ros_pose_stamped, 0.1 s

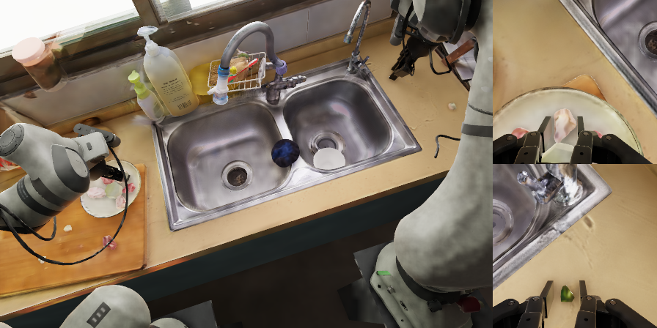R 555 -568 15, 17 21 -96, 77 -64 0, 32. L 482 346 42, 18 -16 -97, -61 -79 1, 33. Camera -4 -2 807, 46 -2 -89, -28 -95 -12
right_pose: {position: {x: 0.5547, y: -0.5676, z: 0.0152}, orientation: {x: -0.896, y: -0.421, z: -0.125, w: 0.058}}
right_gripper: {position: 0.0323}
left_pose: {position: {x: 0.4819, y: 0.3463, z: 0.0416}, orientation: {x: 0.939, y: -0.322, z: 0.112, w: 0.045}}
left_gripper: {position: 0.0333}

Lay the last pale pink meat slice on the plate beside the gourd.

right_pose: {position: {x: 0.5557, y: -0.5684, z: 0.0153}, orientation: {x: -0.896, y: -0.421, z: -0.125, w: 0.058}}
right_gripper: {position: 0.0000}
left_pose: {position: {x: 0.4826, y: 0.3455, z: 0.0448}, orientation: {x: 0.939, y: -0.322, z: 0.116, w: 0.044}}
left_gripper: {position: 0.0327}
